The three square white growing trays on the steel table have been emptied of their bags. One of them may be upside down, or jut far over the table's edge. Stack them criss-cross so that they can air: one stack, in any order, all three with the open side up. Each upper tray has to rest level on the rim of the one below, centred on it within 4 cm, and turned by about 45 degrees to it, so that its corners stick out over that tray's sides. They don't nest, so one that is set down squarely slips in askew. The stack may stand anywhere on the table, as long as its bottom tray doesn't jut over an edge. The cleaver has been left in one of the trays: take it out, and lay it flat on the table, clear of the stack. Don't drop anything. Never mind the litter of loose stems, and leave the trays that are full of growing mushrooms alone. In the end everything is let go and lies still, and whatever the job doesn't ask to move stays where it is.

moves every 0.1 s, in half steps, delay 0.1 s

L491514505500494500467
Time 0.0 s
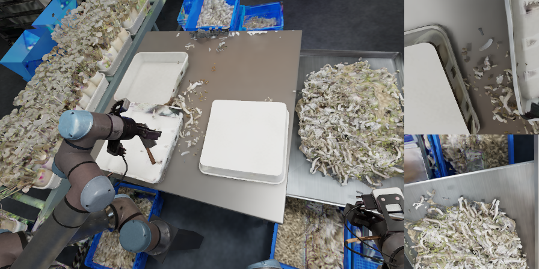C561 R575659266524586545410502543088 L414665345522589540412500547087

L479526509498490500467
L456556519496476500467
L435582526494466501490
L410614537492452499478
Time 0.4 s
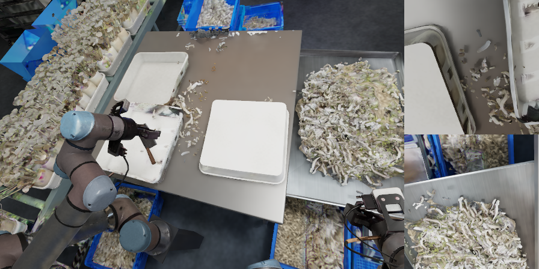C561 R575659266524586545410502543088 L412668346520589540410500543070

L390638545492442499493
L375656551490436499500
L367666552490432499500
L363672552490430499500
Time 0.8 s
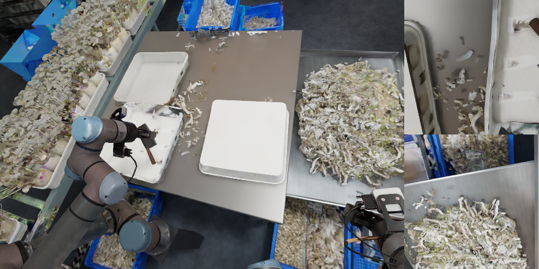C561 R575659266524586545410502543088 L400683351511591541403502523055

L361674552488428499500
L359674553488428499500
L359674553488426499500
L359676551488426501500
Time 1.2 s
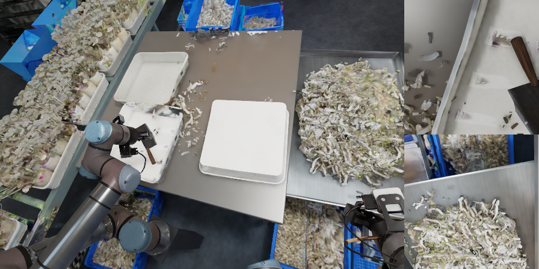C561 R575659266524586545410502543088 L384703358500593538400503493055

L359676551488428501500
L365678548490430501500
L372680545490434499500
L396674540492448499500
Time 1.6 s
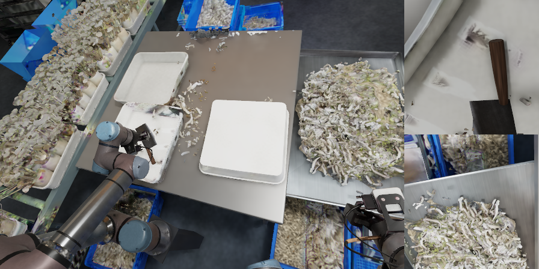C561 R575659266524586545410502543088 L368724365489594532407501464055

L418668536494462499500
L443642529496476500500
L460618523498486500500
L476580515500494500500
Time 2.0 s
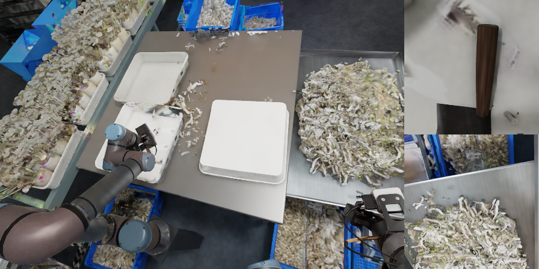C561 R575659266524586545410502543088 L357744369484595527415500448055

L485550510
L493528505
L496514500
L498508500
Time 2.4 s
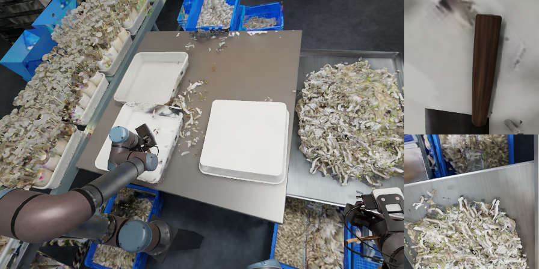C561 R575659266524586545410502543088 L355751371484595526416500446055

L500504498
hold
hold
hold
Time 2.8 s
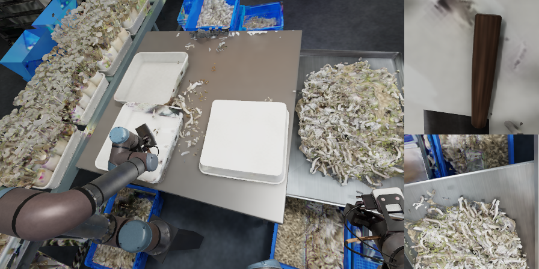C561 R575659266524586545410502543088 L355752371484595526416500446055

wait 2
L500512502
L500528502500504500500
L498546504500506500500
L499562506500510500500
L499558506500508500500
L498550504500508500500
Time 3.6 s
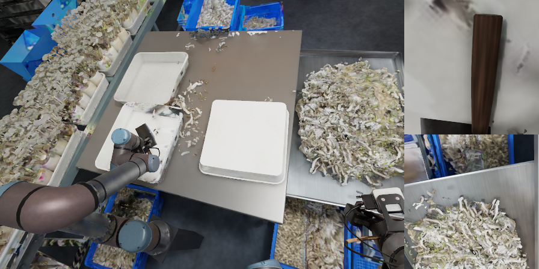C561 R575659266524586545410502543088 L355757371484595527414500448055

L496540504
L496530504
L496520504
L498514502
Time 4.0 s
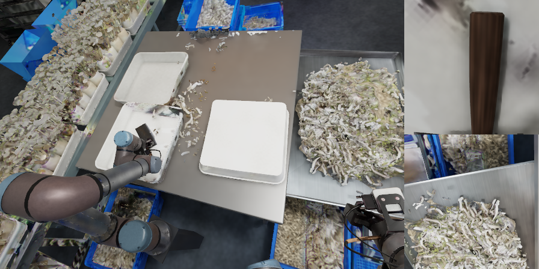C561 R575659266524586545410502543088 L355762372485595527413500450055

L498508502
L500504502
L500502500
hold
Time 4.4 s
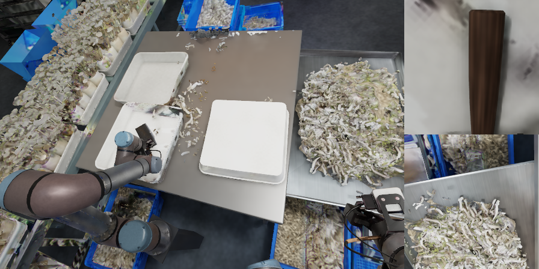C561 R575659266524586545410502543088 L355763372485595527413500451055

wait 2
L500500500500500500460
L500500500500500500460
L500500500500500500460
hold
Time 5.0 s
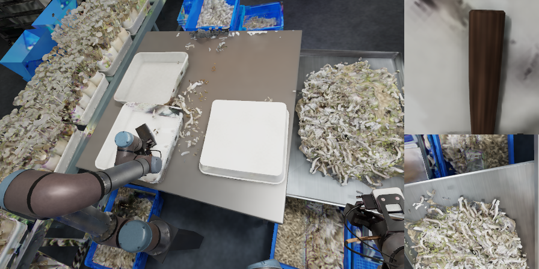C561 R575659266524586545410502543088 L355763372485595527413500451050

L500500500500500500460
L500500500500500500470
L498500500500500500483
L498498500500500500483
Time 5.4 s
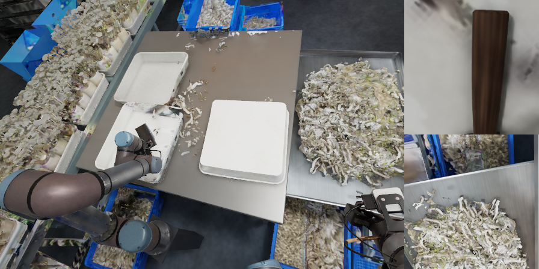C561 R575659266524586545410502543088 L355763372485595527413500451016

L500480500500500500483
L500460500
L500416500
L500376504
L500344504
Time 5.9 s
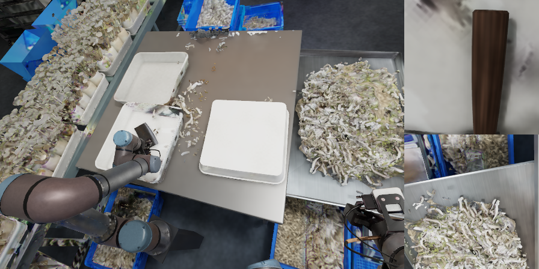C561 R575659266524586545410502543088 L355759372485595527413500451016

L500326502
L500340502
L500360500
L500402500
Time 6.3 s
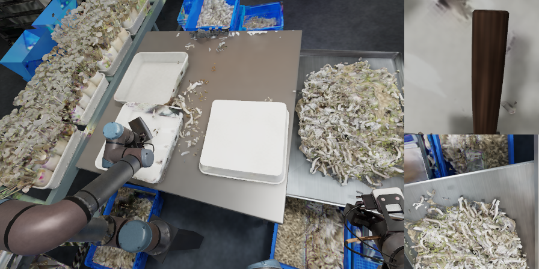C561 R575659266524586545410502543088 L355741372485595527413500451016

L500436500
L500464502
L500480502
L500488502
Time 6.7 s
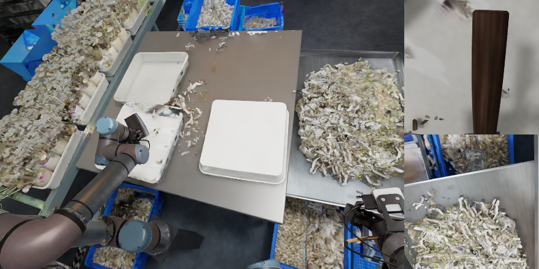C561 R575659266524586545410502543088 L355732372485595527413500451016

L500492502
L500494502
hold
hold
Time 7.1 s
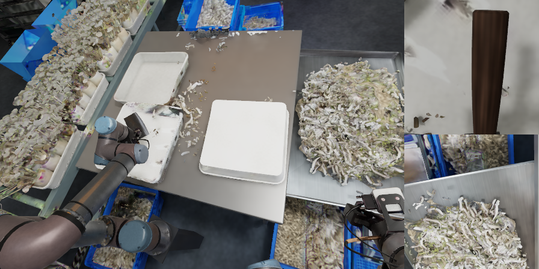C561 R575659266524586545410502543088 L355731372485595527413500451016

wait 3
L514502515498504500490
L525502527498508500490
L553502558498518500490
L580502585500526500490
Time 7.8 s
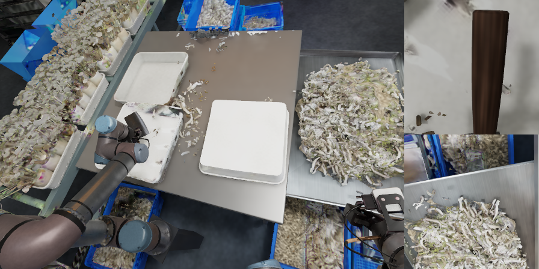C561 R575659266524586545410502543088 L356731373485595527412500452016

L606500615500536500490
L627498636500544500490
L638498651500548500490
L647500658500550500490
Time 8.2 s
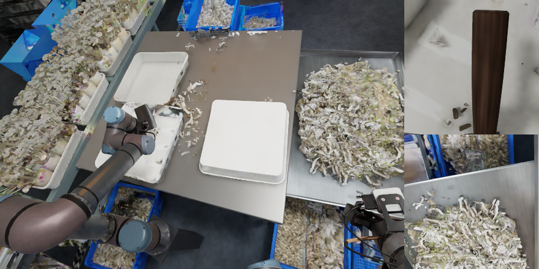C561 R575659266524586545410502543088 L367730386489595529407500464016

L650500662500552500490
L652500662500552500490
L654500663500552500490
L654500661500552500490
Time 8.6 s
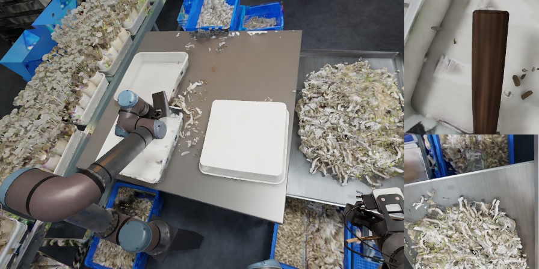C561 R575659266524586545410502543088 L384730405495595531401500484016

L654502661500552500490
L654502661500552500490
L654502661500552500490
L654502661500552500490
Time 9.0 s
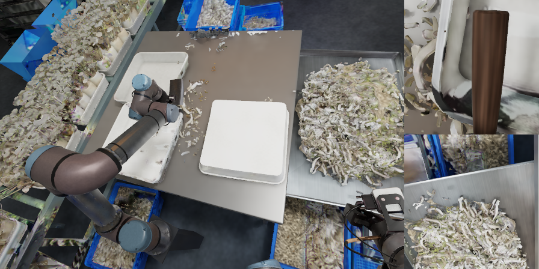C561 R575659266524586545410502543088 L402730425502595531400500506016

L652502662500552502490
L652502662500554502490
L652502662500554502490
L654502661500554500490
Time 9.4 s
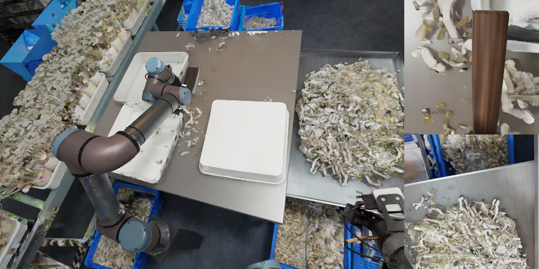C561 R575659266524586545410502543088 L420729445508595530404500527016

L653502659498552500490
L653502659498552500490
L644526648498548500490
L635548639500546500490
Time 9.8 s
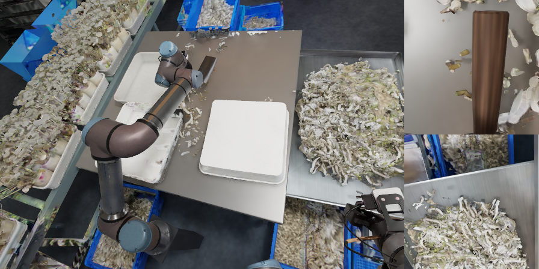C561 R575659266524586545410502543088 L438729464515595527412500547016

L605588605500536500490
L577622576500528500490
L549644545500518500490
L529658525500510500490
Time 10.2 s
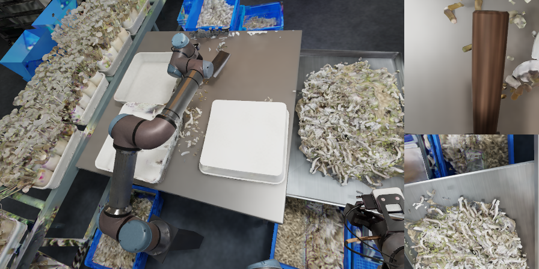C561 R575659266524586545410502543088 L451737479519595525421500561016

L518642512
L511624505
L506600499
L504578498
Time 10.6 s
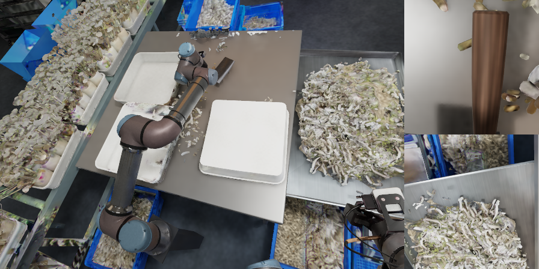C561 R575659266524586545410502543088 L453754481520595525422500563016

L504562496
L504554496
L504540496
L504528496
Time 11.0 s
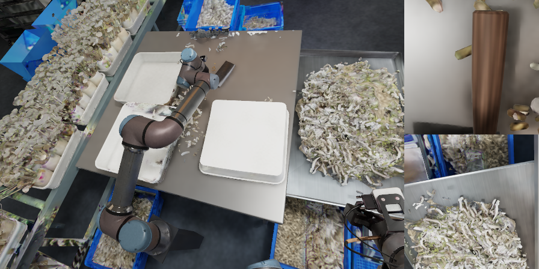C561 R575659266524586545410502543088 L453761481520595525422500563016

L504518498
L504512498
L504508498
L502506498
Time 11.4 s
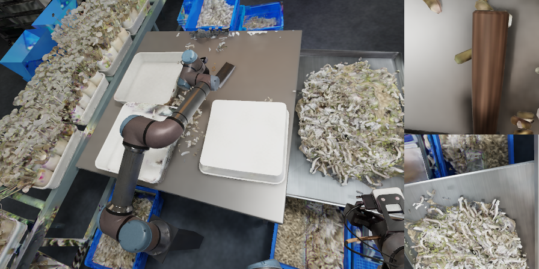C561 R575659266524586545410502543088 L453764481520595524422500563016

hold
hold
hold
hold
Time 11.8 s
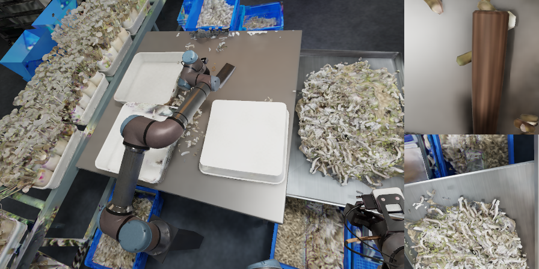C561 R575659266524586545410502543088 L454765481520595524423500563016

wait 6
L500496500500500500540
L500496500500500500540
L500496500500500500540
L500496500500500500540
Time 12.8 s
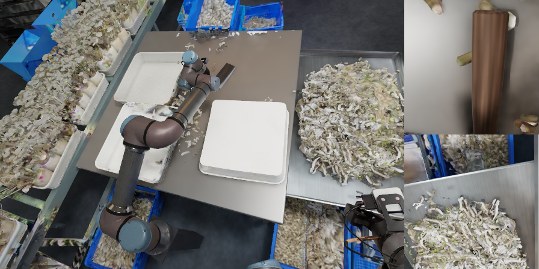C561 R575659266524586545410502543088 L454765481520595524423500563019

L496480496500500500540
L493464493500500500540
L484424482500500500535
L476392471498500500531
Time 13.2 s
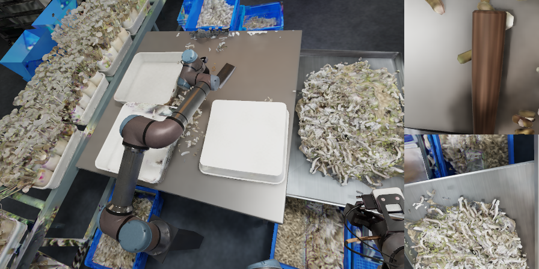C561 R575659266524586545410502543088 L454762480520595524423500563058

L474366449494484501529
L476350428490468501517
L490370398482434502500
L505396373474404501500
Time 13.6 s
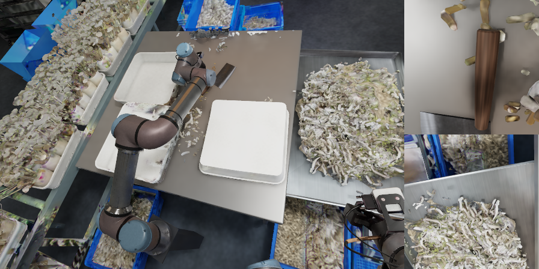C561 R575659266524586545410502543088 L451747475518595523419501559087

L521420349466376502500
L529436334462358502500
L533446333460354503500
L533452337462356504500
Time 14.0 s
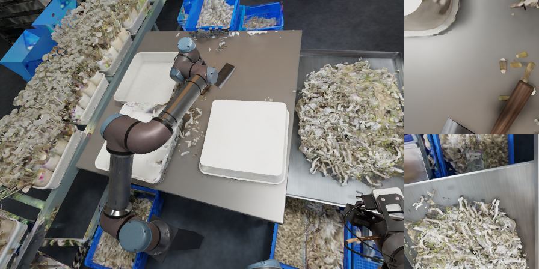C561 R575659266524586545410502543088 L453735459509598517402506516087

L530480356466372504500
L526506374470388503500
L520536409478420503500
L513556438486446502500
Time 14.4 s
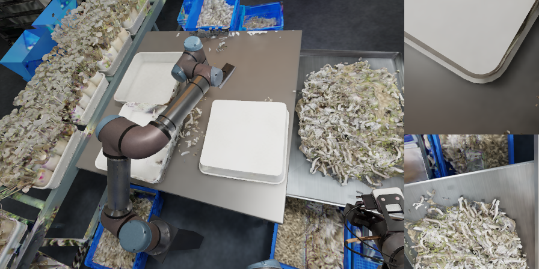C561 R575659266524586545410502543088 L456732442501600505408503462087

L508550463492470501500
L506538479496484500500
L503524490498492500500
L504514496
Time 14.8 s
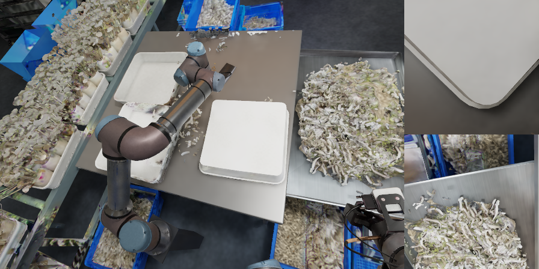C561 R575659266524586545410502543088 L457737436500600501415501447087

L502510498
L502508498
L502506498
L502506498
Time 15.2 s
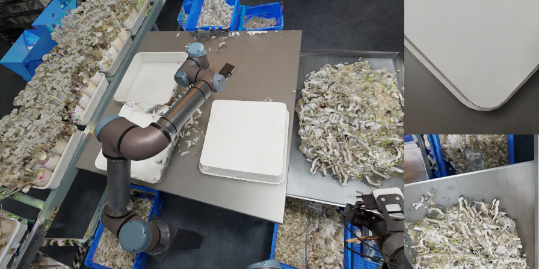C561 R575659266524586545410502543088 L457738435500600500416501445087

L500504500
hold
hold
hold
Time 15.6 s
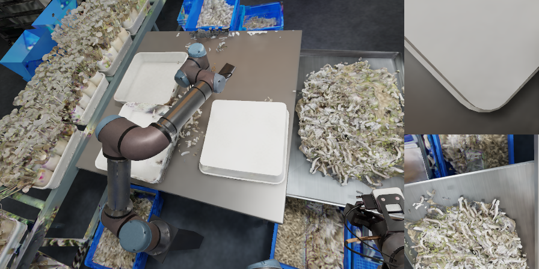C561 R575659266524586545410502543088 L458738435500600500416500445087

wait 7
L498518498
L498536498
L496570496
L493600495
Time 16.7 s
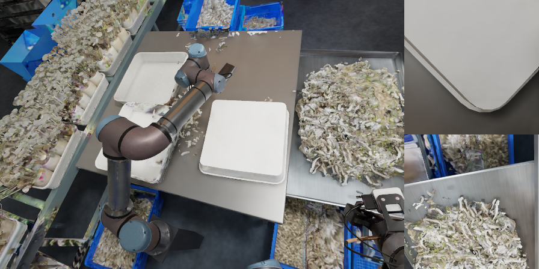C561 R575659266524586545410502543088 L458740435500600500416501445087

L500600482
L509592471
L519566457
L530544448
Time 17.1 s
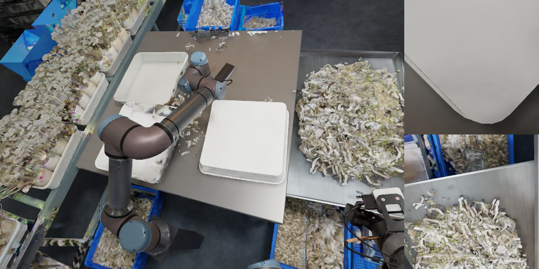C561 R575659266524586545410502543088 L457750434500600500416501445087

L532524448
L531508454
L529502456
L528500461
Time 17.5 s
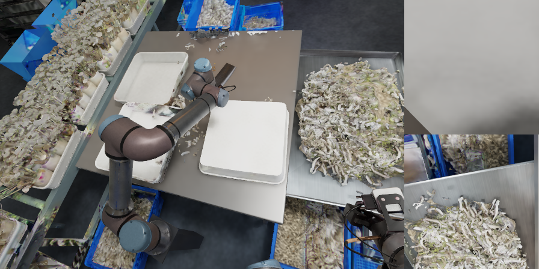C561 R575659266524586545410502543088 L460755428500600500416500445087

L533500452
L539500441
L548500430
L555500419
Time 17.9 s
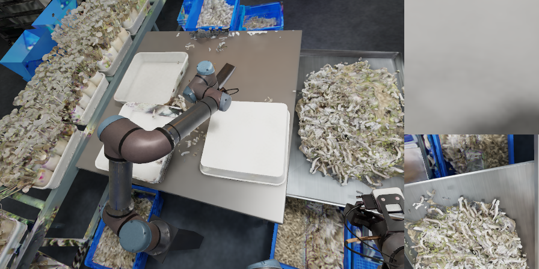C561 R575659266524586545410502543088 L464755423500600500416500445087

L558498413
L560498408
L562498406
L562498406
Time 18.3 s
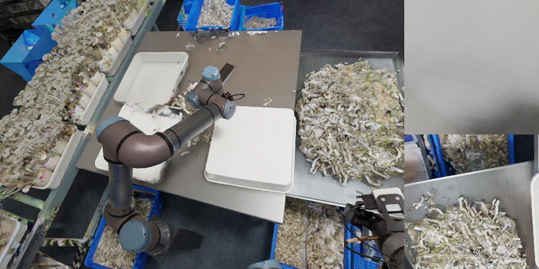C561 R575659266524586545410502543088 L470755413500600500416500445087

L556500413
L551500420
L537500441
L526500461
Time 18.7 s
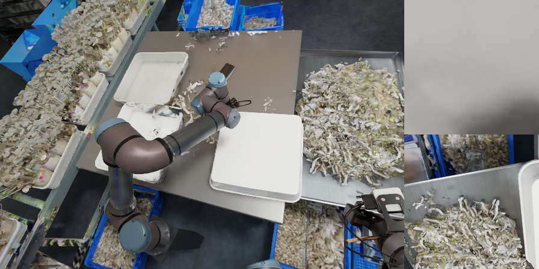C561 R575659266524586545410502543088 L477755403500600500416500445087

L515498476
L509498487
L505498491
L504498496
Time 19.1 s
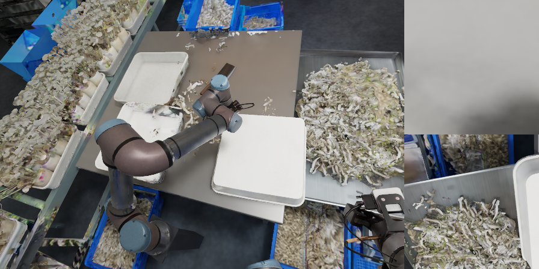C561 R575659266524586545410502543088 L479755400500600500416500445087

hold
hold
hold
hold
R503514510501498508500 L493484511500500500484
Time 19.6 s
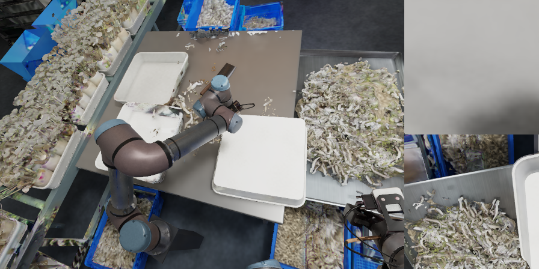C561 R575659266524586545410502543088 L480754399500600500416500445087

R505526522502494516500 L488468518500500500484
R509558545504488536500 L468432538500498500484
R514584567504482552500 L448400554
R520608586506476568500 L401394566502490500494
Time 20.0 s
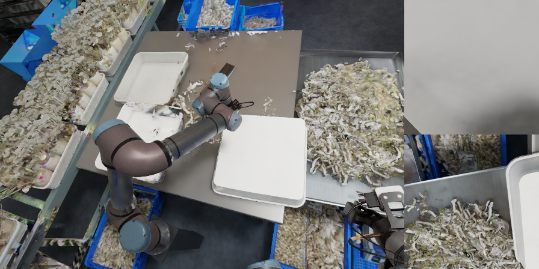C561 R575663269517587546409496541088 L478751401500600500416500445075

R522628602507472580500 L357398571502482500500
R523638612508468588500 L319416569504476498500
R524644616511468591500 L293432568504470498500
R526648620511468593500 L276442566506468497500
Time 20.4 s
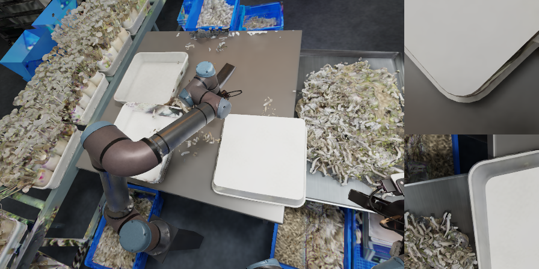C561 R578677280484586549411467530088 L464739409501600501420501440072

R526648620511468593500 L268452561506466497500
R528650622509468596500 L263450560506466497500
R528650622509466596500 L263448560505466495500
R528650622509466596500 L265440560505466495500
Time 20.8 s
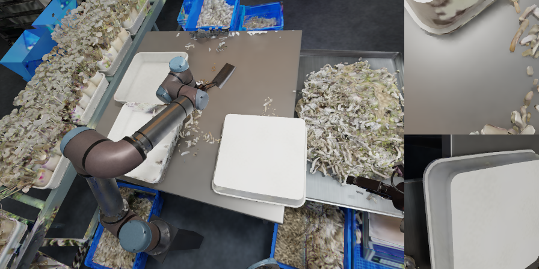C561 R581695294446570547427433517088 L437732417502600503429504430072

R528650622509466596500 L267436557505466495500
R528650620509468596500 L269428557505466495500
R530652619509468596500 L271420559505466495500
R530654619509468596500 L271414559506466497500
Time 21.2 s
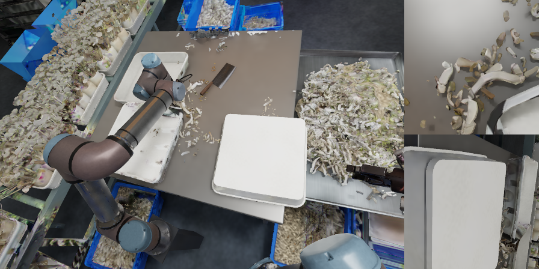C561 R585712309417541539458410505088 L410725424503600506439507421072

R528656620509468596500 L273412557506466497500
R513662609508472584500 L273410557506468497500
R495670599507476574500 L273412557504468498500
R473668576504482554500 L273412557504468496500
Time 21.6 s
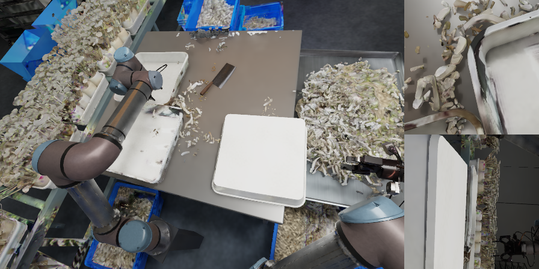C561 R589730323404505527495400498088 L383714431504600509451510413072

R456666557504488538500 L273412557504468496500
R450642540503492524500 L285418553504468496500
R451618526502496514500 L294422550504470496500
R464582516501498508500 L329436540504476498500
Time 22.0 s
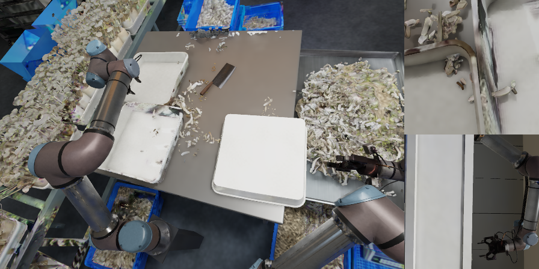C561 R585749331403486521513401497088 L357703438504599511463512408072

R477552509 L361450532504480498500
R487530506 L406468521502486500500
R492516503 L441482513500492500500
R496508502 L468492506
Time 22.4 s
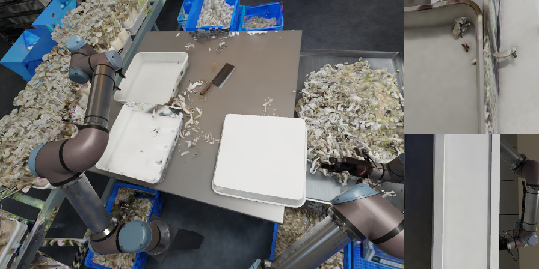C561 R581756332404484521516401497088 L339697442504599513472514405072

R498506500 L482498502
L490502501
L494502501
L496504500
